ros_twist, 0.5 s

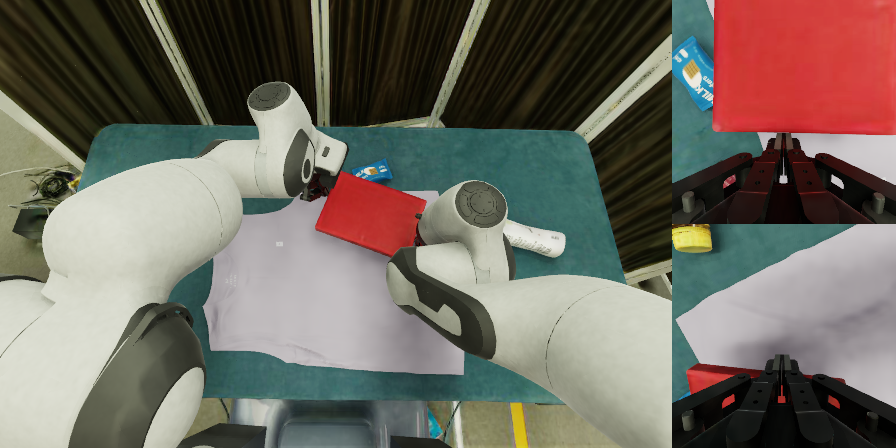R 517 -179 105, 19 2 -98, -94 30 -18, 1. L 626 49 107, 2 -23 -97, -95 28 -9, 1. Camera 231 -1 868, 38 2 -93, 7 -100 1

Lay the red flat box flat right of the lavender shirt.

right_twist: {linear: {x: -0.046, y: -0.099, z: -0.002}, angular: {x: -0.01, y: 0.02, z: -0.01}}
right_gripper: {position: 0.000}
left_twist: {linear: {x: -0.044, y: -0.093, z: 0.000}, angular: {x: -0.02, y: -0.01, z: 0.00}}
left_gripper: {position: 0.000}
